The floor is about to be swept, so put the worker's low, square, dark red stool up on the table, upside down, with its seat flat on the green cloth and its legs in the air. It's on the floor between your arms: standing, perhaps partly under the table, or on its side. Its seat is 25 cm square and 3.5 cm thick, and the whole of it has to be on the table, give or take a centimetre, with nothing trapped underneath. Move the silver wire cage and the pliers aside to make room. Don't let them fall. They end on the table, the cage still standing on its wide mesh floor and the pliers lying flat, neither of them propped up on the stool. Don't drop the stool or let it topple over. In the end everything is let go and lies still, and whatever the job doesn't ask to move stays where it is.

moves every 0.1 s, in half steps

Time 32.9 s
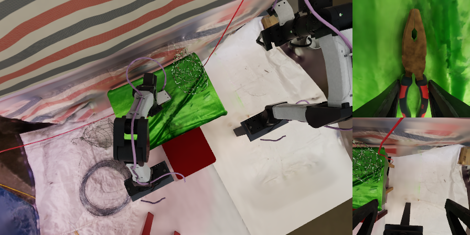C580 R584662354479590538589501546089 L471740304501600496559496419037

R503492507509506501500 L500500500500498500463
R505490508509506501500 L500500500499498497463
R505490508509506501500 L500500500499498497463
R505490508508506503500
R505490508508506503500
R503490507509506501500
R503492507509506501500
R503492507509506501500
R505490508509506501500
R505490508509506501500
R505490508508506503500
R505490508508506503500
R503492507509506501500
R503490507509506501500
R503492507509506501500
R505490508509506501500
R505490508508506503500
R505490508508506503500
R503492507509506501500
R503492507509506501500
R503490507509506501500
R505490508509506501500
R505492508509506501500
R505490508508506503500
R505490508508506503500
R503492507509506501500
R503492507509506501500
R503492507509506501500
R505490508509506501500 L512462500500502500490
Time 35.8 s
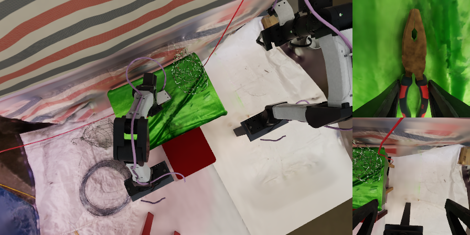C580 R584662354479590538589501546089 L471740304501600496559496420037

R505490508509506501500 L521426501
R505492508508506503500 L544426502501506503490
R505490508508506503500 L561432508507512507490
R503492507509506501500 L567444507511514509490
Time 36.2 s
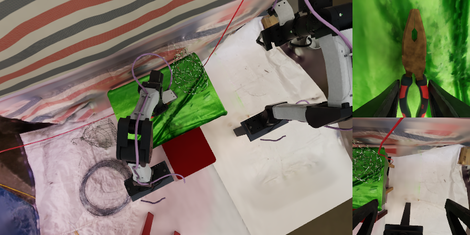C580 R584662354479590538589501546089 L481736303505599491556489418037

R503492507509506501500 L566454504511512509490
R503490507509506501500 L564458507512510510490
R506490506509506501500 L558462513514508511490
R505490508509506501500 L564466512514508511490
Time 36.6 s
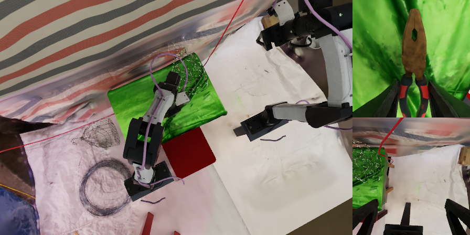C580 R584662354479590538589501546089 L494734300505599490550489414037

R505490508508506503500 L566470511511508512490
R503490507509506501500 L560476510509506513490
R503492507509506501500 L562478511509506513490
R503492507509506501500 L562474514511504512490
